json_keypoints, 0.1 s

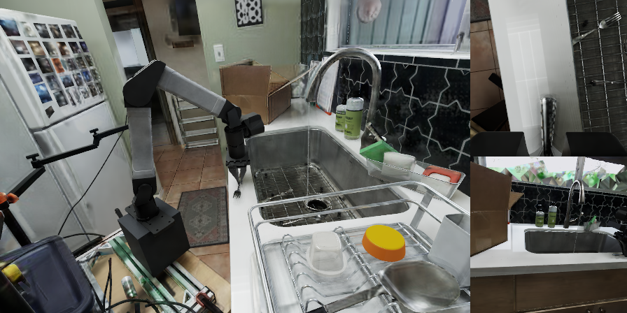R 283 -133 261, 21 18 -96, 60 -80 -2, 7. Camera -195 -624 687, 62 65 -43, 67 -73 -13
{"arm": {"points": [258.6, -154.2, 376.7, 275.2, -121.7, 261.6, 291.5, -143.6, 261.0]}}

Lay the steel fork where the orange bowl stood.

{"arm": {"points": [263.4, -155.5, 376.2, 283.7, -125.5, 261.3, 296.0, -141.3, 261.1]}}
